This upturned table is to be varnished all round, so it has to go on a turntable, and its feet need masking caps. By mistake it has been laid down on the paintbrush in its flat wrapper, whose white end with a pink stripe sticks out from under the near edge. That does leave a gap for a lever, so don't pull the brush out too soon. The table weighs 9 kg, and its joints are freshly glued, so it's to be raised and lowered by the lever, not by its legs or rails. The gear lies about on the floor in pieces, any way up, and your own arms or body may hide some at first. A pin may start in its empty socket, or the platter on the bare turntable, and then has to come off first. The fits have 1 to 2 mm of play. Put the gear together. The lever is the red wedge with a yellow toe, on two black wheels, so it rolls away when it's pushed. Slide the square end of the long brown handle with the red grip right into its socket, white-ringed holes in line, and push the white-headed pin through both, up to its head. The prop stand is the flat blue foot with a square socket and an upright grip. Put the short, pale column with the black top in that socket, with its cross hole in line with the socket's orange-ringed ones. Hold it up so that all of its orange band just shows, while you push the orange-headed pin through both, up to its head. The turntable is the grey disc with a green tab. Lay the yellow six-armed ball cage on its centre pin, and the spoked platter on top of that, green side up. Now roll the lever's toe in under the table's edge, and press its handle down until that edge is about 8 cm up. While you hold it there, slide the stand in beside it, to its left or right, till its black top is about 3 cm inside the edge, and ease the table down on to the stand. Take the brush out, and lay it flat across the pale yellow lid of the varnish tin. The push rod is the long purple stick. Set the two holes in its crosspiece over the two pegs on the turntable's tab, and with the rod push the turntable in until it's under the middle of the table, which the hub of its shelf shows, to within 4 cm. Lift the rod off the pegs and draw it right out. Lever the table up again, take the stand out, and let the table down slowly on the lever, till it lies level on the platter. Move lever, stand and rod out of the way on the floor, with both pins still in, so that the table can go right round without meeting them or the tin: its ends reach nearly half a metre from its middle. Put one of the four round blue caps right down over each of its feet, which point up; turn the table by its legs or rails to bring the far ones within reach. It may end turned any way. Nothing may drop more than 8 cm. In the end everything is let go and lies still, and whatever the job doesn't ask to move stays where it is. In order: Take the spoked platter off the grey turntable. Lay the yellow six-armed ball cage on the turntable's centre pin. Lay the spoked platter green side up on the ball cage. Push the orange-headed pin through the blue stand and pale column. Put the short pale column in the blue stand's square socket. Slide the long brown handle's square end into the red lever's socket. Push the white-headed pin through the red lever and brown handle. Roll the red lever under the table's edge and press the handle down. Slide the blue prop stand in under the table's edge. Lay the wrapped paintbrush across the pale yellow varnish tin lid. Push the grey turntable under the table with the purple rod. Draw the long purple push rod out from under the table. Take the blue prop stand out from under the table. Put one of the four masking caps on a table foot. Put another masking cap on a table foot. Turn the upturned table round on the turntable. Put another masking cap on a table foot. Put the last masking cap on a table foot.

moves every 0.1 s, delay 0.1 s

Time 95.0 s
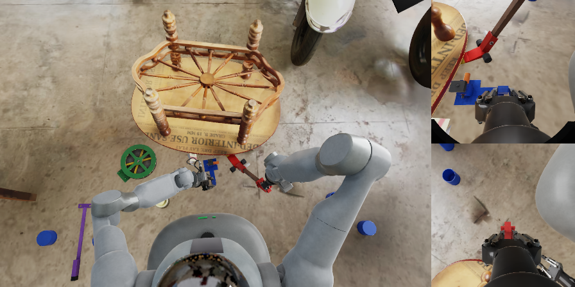C572 R569802291505600494419500441020e588640284 L507853306549587509519500402030e410734258

R510518483505501505490
R510520483506501505490
R509520484506501505490
R508520485506501506490
R507520486506501506490e530524490
